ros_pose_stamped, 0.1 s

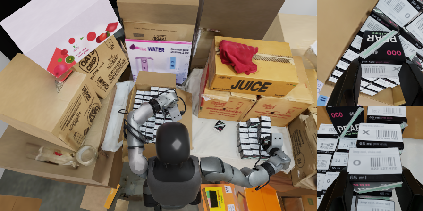R 187 -490 103, 81 -2 -58, -3 -100 0, 40. L 329 19 153, 14 8 -99, -47 88 1, 39. Camera -139 45 1077, 47 2 -88, 1 -100 -2
right_pose: {position: {x: 0.1874, y: -0.4898, z: 0.1032}, orientation: {x: 0.889, y: -0.012, z: 0.457, w: 0.005}}
right_gripper: {position: 0.0400}
left_pose: {position: {x: 0.3292, y: 0.0186, z: 0.1533}, orientation: {x: -0.239, y: 0.967, z: 0.024, w: 0.080}}
left_gripper: {position: 0.0392}

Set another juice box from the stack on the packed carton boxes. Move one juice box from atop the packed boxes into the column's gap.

right_pose: {position: {x: 0.1831, y: -0.4896, z: 0.1074}, orientation: {x: 0.889, y: -0.011, z: 0.459, w: 0.005}}
right_gripper: {position: 0.0286}
left_pose: {position: {x: 0.3295, y: 0.0190, z: 0.1587}, orientation: {x: -0.239, y: 0.967, z: 0.023, w: 0.080}}
left_gripper: {position: 0.0291}
